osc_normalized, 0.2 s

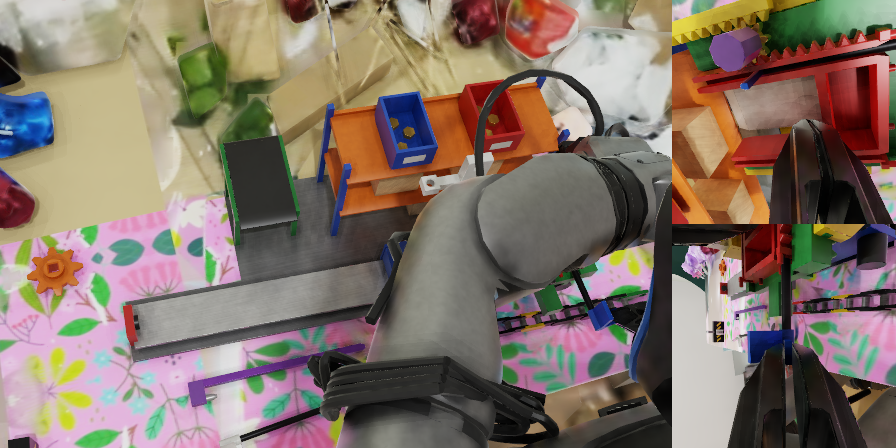R 153 -173 95, 48 75 -45, -1 -51 -86, 4. L 250 -121 96, 19 -4 -98, -94 26 -20, 0. Camera 20 194 715, 40 -21 -89, -28 -95 10

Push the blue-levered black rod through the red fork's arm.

[0.013, -0.002, -0.001, 0.004, 0.002, -0.003, 1.00, 0.000, 0.000, 0.000, 0.000, 0.000, 0.000, 1.00]
